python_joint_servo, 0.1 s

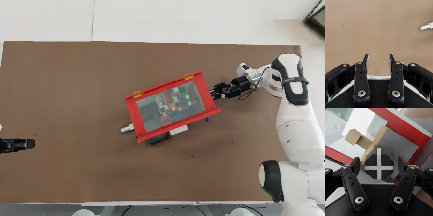R joints 5 56 -22 -73 86 59 -73, 622 -219 115, -34 94 1, 46 17 -87, 66. L joints -26 -27 18 -117 8 92 -11, 420 419 344, 0 1 -100, 7 -100 -1, 40. Camera 451 20 890, 14 -2 -99, 0 -100 2
right.servo_j([0.089, 0.984, -0.378, -1.267, 1.509, 1.036, -1.270])
right.gripper.move(0.066)
left.servo_j([-0.454, -0.467, 0.318, -2.037, 0.148, 1.602, -0.185])
left.gripper.move(0.040)

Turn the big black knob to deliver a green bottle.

right.servo_j([0.094, 0.975, -0.385, -1.281, 1.498, 1.039, -1.282])
right.gripper.move(0.062)
